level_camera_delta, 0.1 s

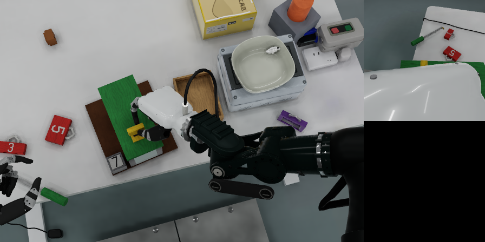R -93 915 264, -74 61 -29, -40 -5 92, 10, tips -26 128 157, -33 164 176, -33 125 126, -53 131 115, -72 137 105. L -280 858 161, 87 15 48, -37 -45 81, 30, tips 29 117 194, 31 184 204, 39 130 153, 60 135 147, 81 139 140. Camera 1118, 0 96 29, 100 0 0

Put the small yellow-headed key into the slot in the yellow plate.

R500506500500500500490t500500500i500500500 L500500500500500500506t500501500i500500500
